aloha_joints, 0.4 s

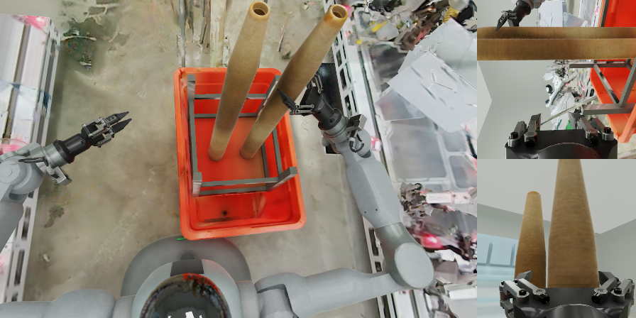R joints -94 -20 63 89 124 20 -54, 555 -244 931, 44 79 43, 87 -49 1, 96. L joints 22 -4 3 -111 0 -31 6, 515 173 746, 56 -83 0, 0 0 -100, 43. Camera 153 1 1533, 29 -17 -94, -5 -98 17
[0.391, -0.066, 0.060, -1.932, -0.002, -0.545, 0.106, 0.45, -1.641, -0.349, 1.101, 1.561, 2.171, 0.345, -0.945, 1.00]

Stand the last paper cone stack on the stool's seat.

[0.391, -0.066, 0.060, -1.932, -0.002, -0.545, 0.106, 0.45, -1.641, -0.349, 1.106, 1.555, 2.173, 0.350, -0.948, 1.00]
